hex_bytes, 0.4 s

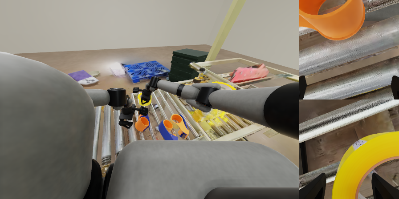R -43 497 496, -35 93 3, 6 -1 100, 50. L -110 445 278, 1 100 -3, -2 -3 -100, 89. Base. Camera 544, 2 69 72, 100 -2 0

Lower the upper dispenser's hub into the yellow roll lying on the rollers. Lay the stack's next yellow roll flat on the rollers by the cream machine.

7D480B6F980A7EF82371D7FB80E8057F780580602E800800803
